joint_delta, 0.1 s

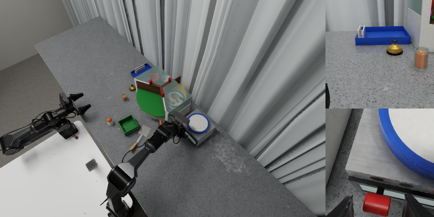R joints 9 105 -90 1 39 2, 496 -205 101, 63 14 -77, 21 -98 -1, 38. L joints -4 1 2 8 6 -11, 177 312 93, 100 -5 -6, -5 -100 0, 100. Camera 111 -516 1065, 34 41 -84, 77 -64 0

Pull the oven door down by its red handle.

R498504500506493496477
